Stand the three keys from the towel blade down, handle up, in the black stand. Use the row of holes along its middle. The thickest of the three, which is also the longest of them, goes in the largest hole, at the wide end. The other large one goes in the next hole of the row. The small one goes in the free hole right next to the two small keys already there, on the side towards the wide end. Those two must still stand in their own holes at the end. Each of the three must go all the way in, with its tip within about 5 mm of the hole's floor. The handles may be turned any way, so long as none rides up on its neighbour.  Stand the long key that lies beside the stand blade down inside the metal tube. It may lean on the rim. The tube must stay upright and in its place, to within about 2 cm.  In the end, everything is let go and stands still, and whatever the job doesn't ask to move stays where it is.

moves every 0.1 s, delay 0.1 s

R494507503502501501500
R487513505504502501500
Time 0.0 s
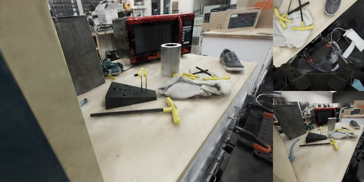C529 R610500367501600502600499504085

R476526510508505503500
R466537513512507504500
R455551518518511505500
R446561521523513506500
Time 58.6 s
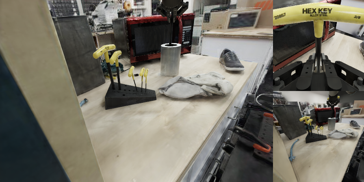C529 R544515425521562575596502471012

R501552504495500500490
R501541503496500500490
R501532502
R501523501
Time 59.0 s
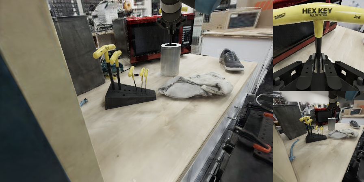C529 R544523426521564574596502471012

R500517500
R500512500
R500509500
R500508500
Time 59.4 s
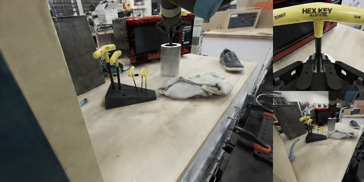C529 R544526426521565573596502471012

R500507500
R500507499
R500505499
R500503499
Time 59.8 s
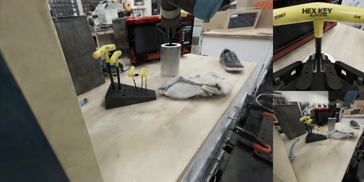C529 R544527426521565573596501471012

hold
hold
hold
hold
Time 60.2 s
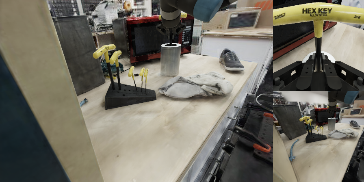C529 R544528426521565573596501471012

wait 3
R500498500501500500540
R500498500501500500540
R500497499501500500540
R500496498500500500540
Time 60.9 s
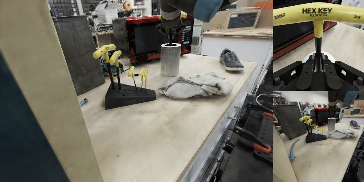C529 R544528426521565573596501471017

R498491492500500500540
R497485486500500500540
R494474476500500500538
R491464468500500500533
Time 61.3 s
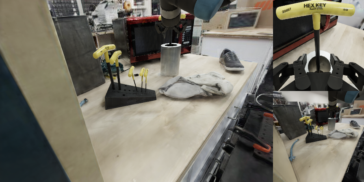C529 R543526424521565573596501471054

R489455461500500500531
R488450456500500500521
R489452459500500500506
R490456462
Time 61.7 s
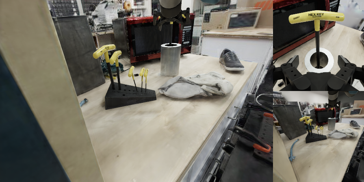C529 R540514413521565573596500471085

R493468473
R496478483
R498487491
R499493496
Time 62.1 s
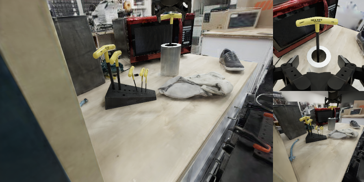C529 R539509408521565573596500471085

R500495498
R500497499
R501497500
R501498500
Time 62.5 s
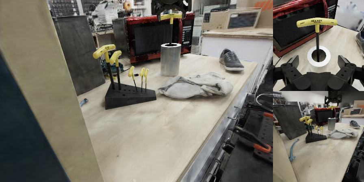C529 R539508408521565573596500471085

hold
hold
hold
hold
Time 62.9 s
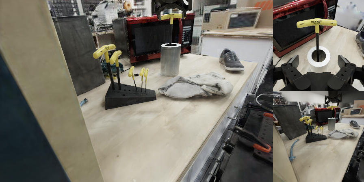C529 R539507408521565573596501471085

hold
hold
hold
hold
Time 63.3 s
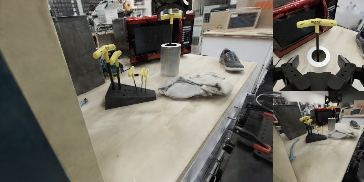C529 R539507408521565573596501471085

hold
hold
hold
hold
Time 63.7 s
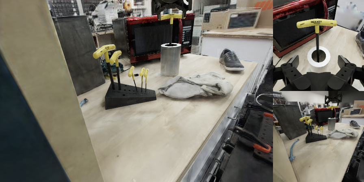C529 R539507408521565573596501471085

hold
hold
hold
hold
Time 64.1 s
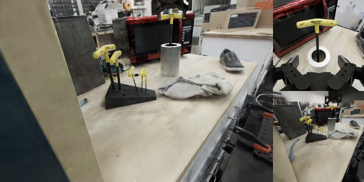C529 R539507408521565573596501471085

done
